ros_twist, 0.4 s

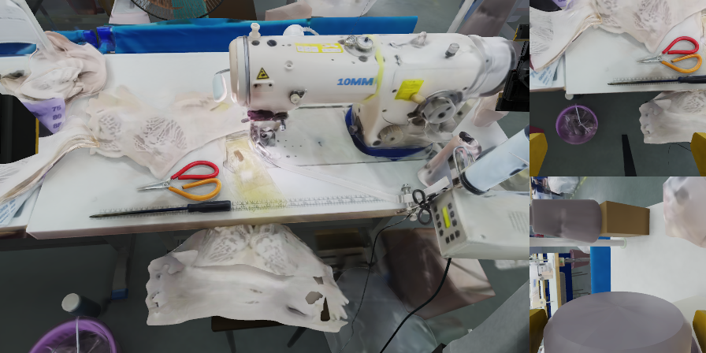R 509 -540 203, 79 -33 -52, -55 1 -83, 94. L 278 267 307, 49 -2 -87, -3 -100 1, 94. Camera 53 2 554, 55 -9 -83, -9 -99 4

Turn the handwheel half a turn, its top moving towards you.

right_twist: {linear: {x: -0.034, y: 0.006, z: 0.042}, angular: {x: 0.00, y: 0.42, z: -0.01}}
right_gripper: {position: 0.094}
left_twist: {linear: {x: 0.000, y: 0.000, z: 0.000}, angular: {x: 0.00, y: 0.00, z: 0.00}}
left_gripper: {position: 0.094}
